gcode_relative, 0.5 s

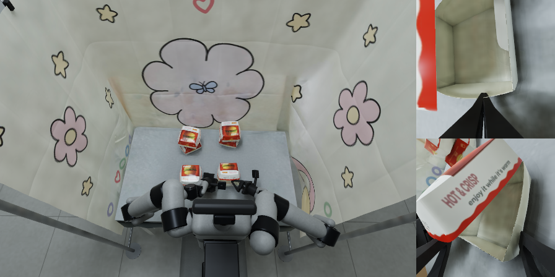R 295 -113 54, 56 73 -39, 24 -60 -76, 74. L 312 2 30, 43 -52 -74, -85 4 -53, 0. Camera -169 44 1326, 51 1 -86, 2 -100 0

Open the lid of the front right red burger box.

T1 G91 G1 X2.5 Y0.3 Z5.2 A3.6 B3.1 C-3.1 S83.2
T2 G91 G1 X0.2 Y0.6 Z-0.8 A0.5 B-0.3 C0.4 S1.5
